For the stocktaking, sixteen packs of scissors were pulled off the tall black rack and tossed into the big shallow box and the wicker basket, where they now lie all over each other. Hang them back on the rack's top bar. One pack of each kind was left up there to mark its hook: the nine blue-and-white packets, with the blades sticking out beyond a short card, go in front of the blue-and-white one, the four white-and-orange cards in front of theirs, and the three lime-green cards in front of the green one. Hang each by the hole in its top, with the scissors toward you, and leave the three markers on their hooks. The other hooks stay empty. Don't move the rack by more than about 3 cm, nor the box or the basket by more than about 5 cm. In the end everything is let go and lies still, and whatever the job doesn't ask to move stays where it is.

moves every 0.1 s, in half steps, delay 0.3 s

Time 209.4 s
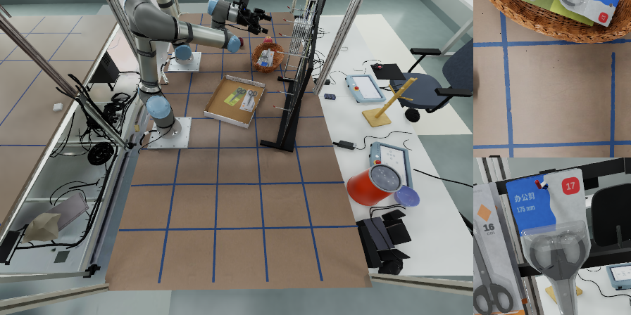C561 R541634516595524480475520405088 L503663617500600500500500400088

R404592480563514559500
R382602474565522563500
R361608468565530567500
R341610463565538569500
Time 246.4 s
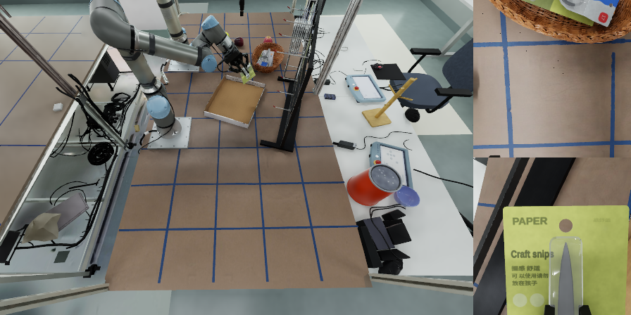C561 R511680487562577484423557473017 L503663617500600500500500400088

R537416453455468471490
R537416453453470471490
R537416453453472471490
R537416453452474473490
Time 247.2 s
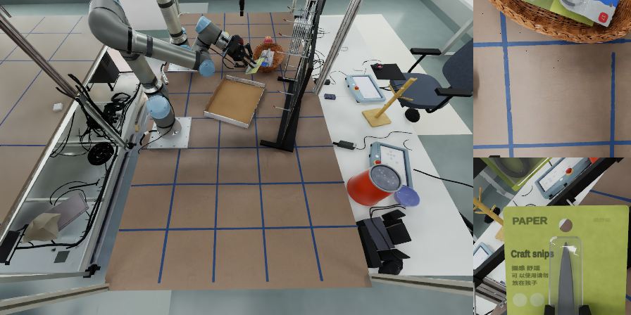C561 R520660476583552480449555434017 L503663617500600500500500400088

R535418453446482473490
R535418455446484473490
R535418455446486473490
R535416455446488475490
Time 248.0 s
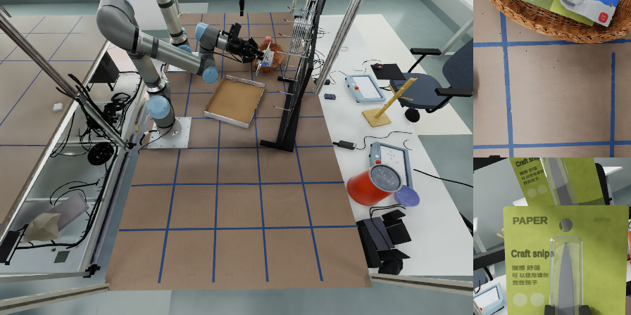C561 R529640466595522477471528409017 L503663617500600500500500400088

R531426461452496477490
R522446472466498483490
R514464480478500488490
R508480488488500494490
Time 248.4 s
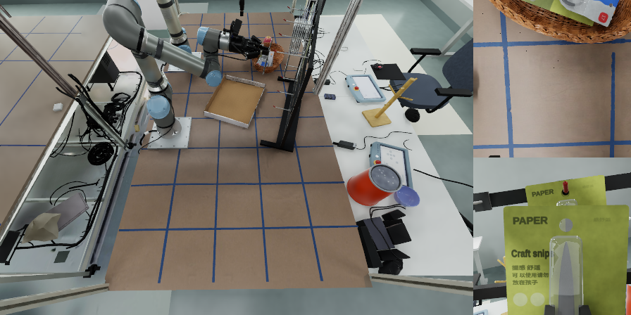C561 R534630460597507476476509403017 L503663617500600500500500400088

R504490494494500498490
R502494498
hold
hold
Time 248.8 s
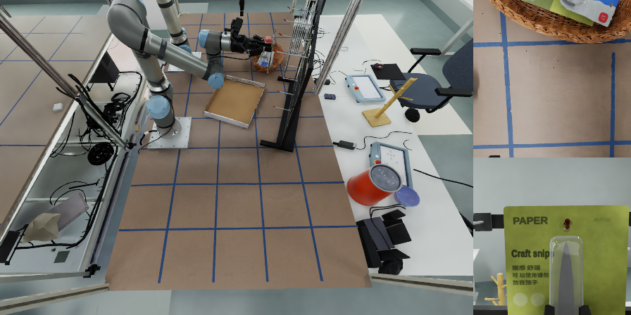C561 R535626458597501476476502403017 L503663617500600500500500400088

hold
hold
hold
R510502496
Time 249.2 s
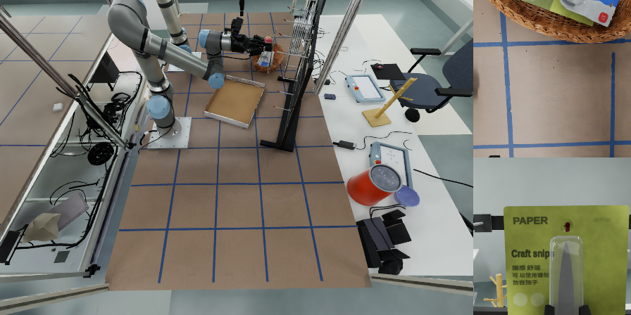C561 R535626458597500476476501403017 L503663617500600500500500400088

R520506492
R526506492
R530508491
R528508492
R526510492
R524512494
R524514494
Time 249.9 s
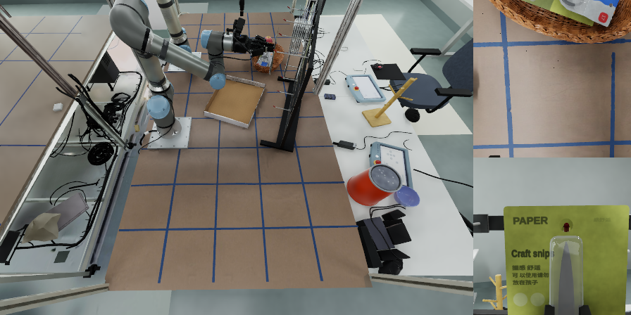C561 R538626457597500476476501403017 L503663617500600500500500400088

R524510494500502500490
R524508494
R526506494500504500490
R526504492500506500490
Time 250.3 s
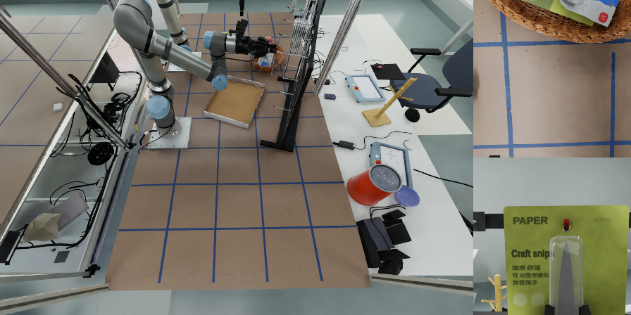C561 R541628456597500476476501403017 L503663617500600500500500400088

R526504492500506500490
R526504492500506500490
R524504494
R522504496500504500490
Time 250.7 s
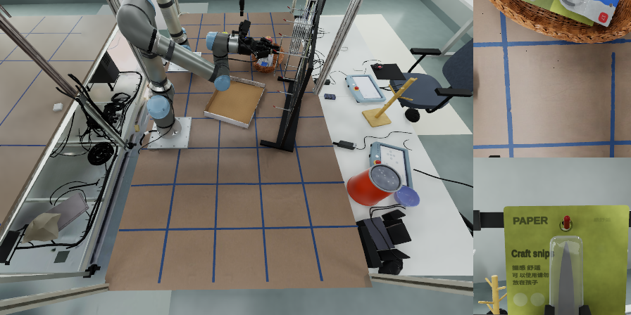C561 R544628455597500475475501403017 L503663617500600500500500400088

R518504496
R516504498
R516504498
R514504498
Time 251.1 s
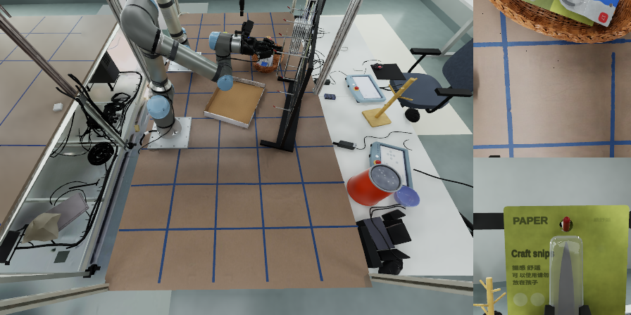C561 R547628454596500473473501404017 L503663617500600500500500400088

R514504496
R512504496
R512504496
R512504498
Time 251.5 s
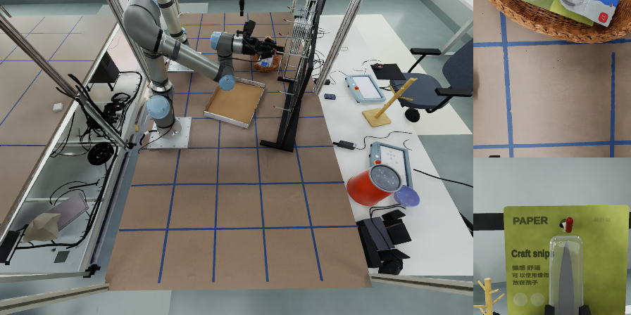C561 R548628454596500472472501404017 L503663617500600500500500400088

R510504498
R510504498
R510504498500502500490
R510504498
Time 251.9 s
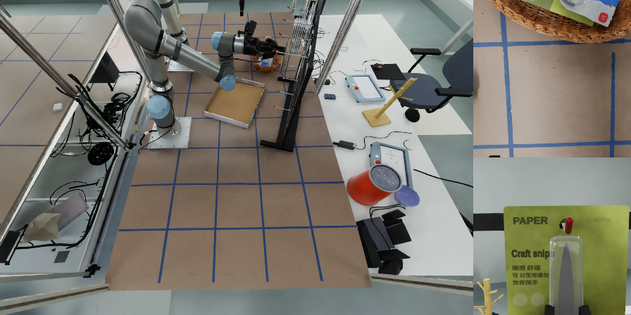C561 R550628454596500472472501404017 L503663617500600500500500400088

R510504498
R510504498
R508504498
R508504498
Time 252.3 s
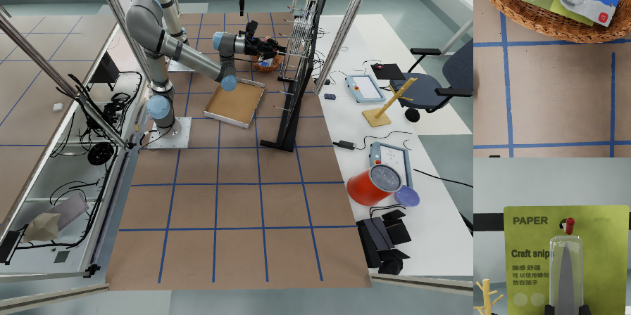C561 R551628453596500472472501404017 L503663617500600500500500400088

R508504498
R506504498
R504502500
R504502500
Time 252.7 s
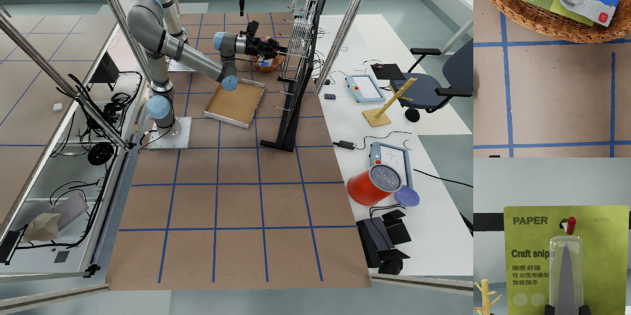C561 R552628453596500471471501404017 L503663617500600500500500400088

hold
hold
hold
hold
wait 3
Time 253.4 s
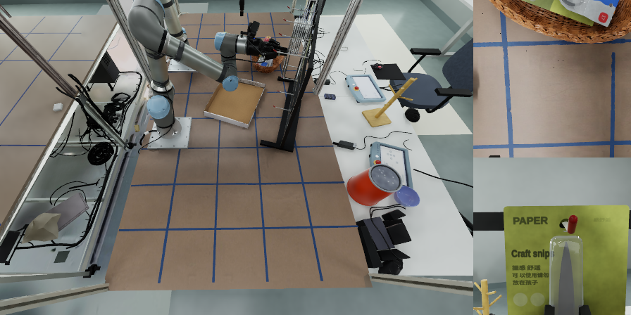C561 R552628453596500471471501404017 L503663617500600500500500400088

R498502500500500500540
R498502500500500500540
R496502500500500500540
R496504500500500502540
R496504502500500502540
R496502502500500500540
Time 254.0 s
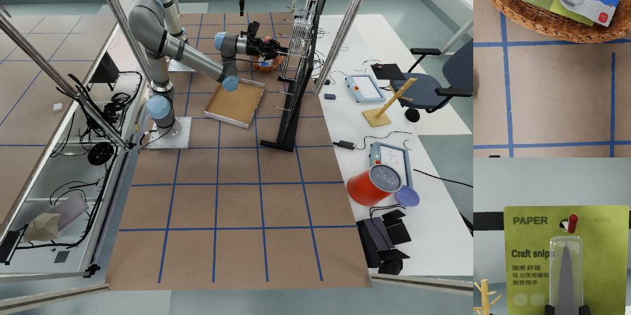C561 R552628453596500471471501404022 L503663617500600500500500400088

R498500502500500500537
R498500500500500500531
R498500500500500500528
R498500500500500500518
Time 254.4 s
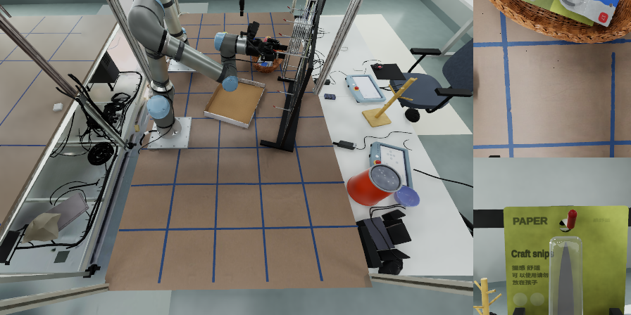C561 R552629453596500471471501404059 L503663617500600500500500400088

R498500500500500500505
hold
hold
R484496504500500502500
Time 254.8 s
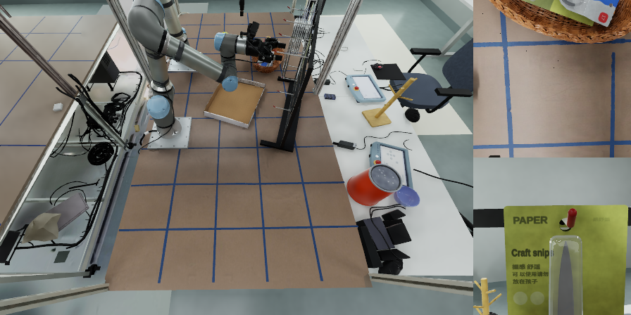C561 R552629453596500471471501404088 L503663617500600500500500400088

R438490513502500508500
R378488524502500514500
R316494529502500522500
R274506528502500526500
R268522522502500526500
R302528513502500522500
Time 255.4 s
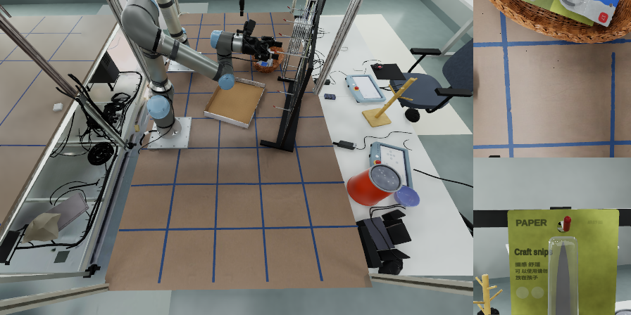C561 R543628455596504471471501404088 L503663617500600500500500400088

R362526506500500516500
R416520503500500510500
R456512501
R480508500
